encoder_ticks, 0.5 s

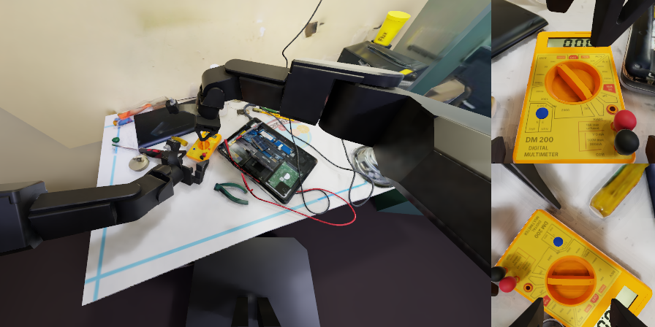R joints -70 -4 85 -55 -64 41 59, 561 170 79, -7 39 -92, 98 19 1, 41. L joints 37 -57 -89 115 65 39 7, 502 201 23, 82 -37 -43, -41 -91 0, 91. Torso joints 100. Base. Camera 220 26 470, 50 1 -86, 0 -100 -1
1252,2001,3012,1417,1322,2516,2715,41,2468,1401,1035,3351,2785,2497,2133,91,100,0,0,2048

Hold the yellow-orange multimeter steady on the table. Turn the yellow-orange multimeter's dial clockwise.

1257,1986,3022,1442,1334,2542,2700,42,2468,1401,1035,3351,2786,2496,2133,91,100,0,0,2048
